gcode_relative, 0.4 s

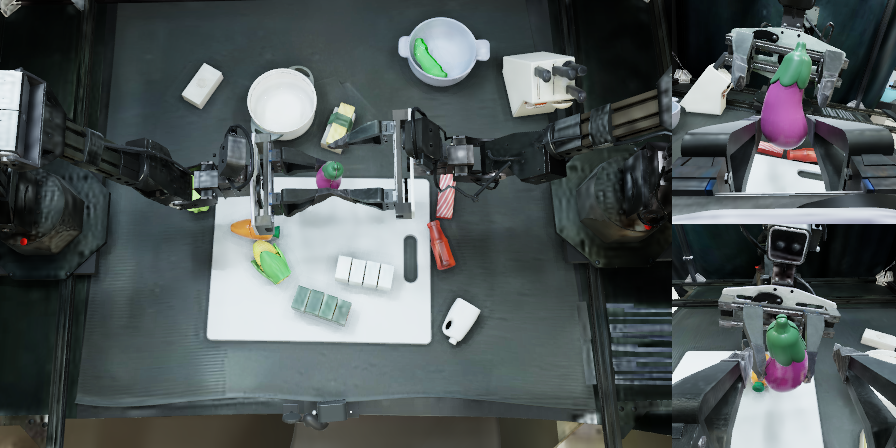R 20 -13 185, 1 100 -9, 100 -1 1, 61. L 14 0 158, 3 -100 7, -98 -1 17, 32. Camera -281 -12 1048, 25 0 -97, -2 -100 -1

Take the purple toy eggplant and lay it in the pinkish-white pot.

T1 G91 G1 X-0.4 Y0.4 Z-0.3 A0.5 B-0.1 C0.2 S42.4
T2 G91 G1 X0.0 Y0.0 Z0.0 A0.0 B0.0 C0.0 S19.8
